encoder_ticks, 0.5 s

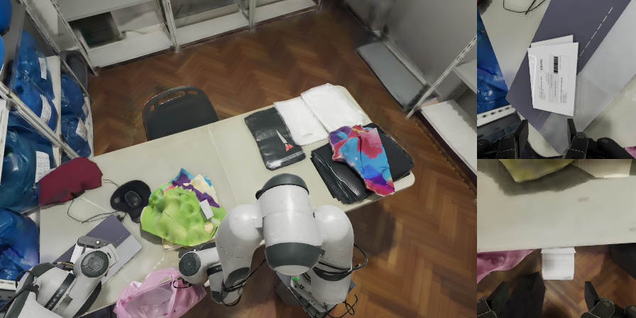R joints 35 19 16 -148 -18 165 89, 248 33 15, -1 0 -100, -36 -93 1, 89. L joints 14 1 -12 -146 68 156 -16, 517 362 165, 37 38 -85, -60 -60 -53, 50. Camera 65 -8 1217, 39 -31 -87, -62 -79 0
2448,2264,2229,363,1841,3927,3056,89,2205,2058,1908,391,2823,3824,1870,50

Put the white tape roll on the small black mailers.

2500,2326,2144,360,1771,4007,3089,89,2205,2058,1908,391,2823,3824,1870,50
